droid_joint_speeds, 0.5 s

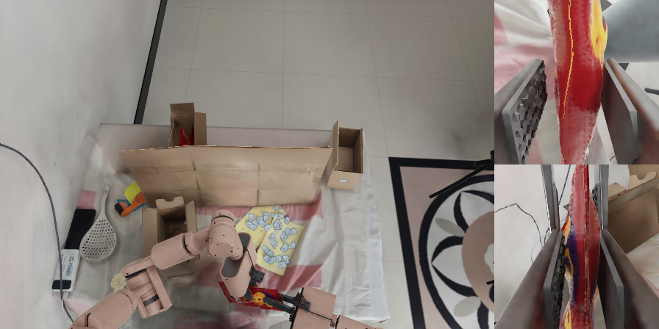R joints -120 90 89 -103 93 70 -89, 253 -22 211, 32 95 -5, 90 -32 -31, 17. L joints -125 -101 153 -95 -53 108 19, 271 35 203, -33 -23 -92, -92 27 27, 31. Camera 26 38 1398, 49 1 -87, 3 -100 0

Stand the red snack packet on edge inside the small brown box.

[0.00, 0.00, 0.00, 0.00, 0.00, -0.01, 0.00, 0.83, 0.00, 0.00, 0.00, 0.00, 0.00, 0.00, 0.00, 0.75]
